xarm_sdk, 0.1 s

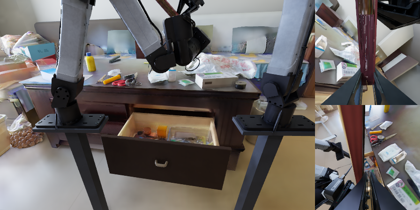R 271 -37 828, 11 66 -75, 92 -35 -17, 9. L 217 -105 743, 93 -35 11, -31 -60 74, 21. Camera -408 1 801, 89 7 -45, 6 -100 -3
right.set_servo_cartesian([271.2, -37.3, 828.2, -167.4, -40.1, 61.1])
right.set_gripper_position(76)
left.set_servo_cartesian([217.3, -104.5, 742.8, 81.8, -41.5, 74.6])
left.set_gripper_position(182)

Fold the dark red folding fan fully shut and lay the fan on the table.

right.set_servo_cartesian([272.0, -36.6, 831.0, -167.4, -41.1, 60.8])
right.set_gripper_position(82)
left.set_servo_cartesian([217.4, -104.4, 742.7, 81.8, -41.4, 74.6])
left.set_gripper_position(82)
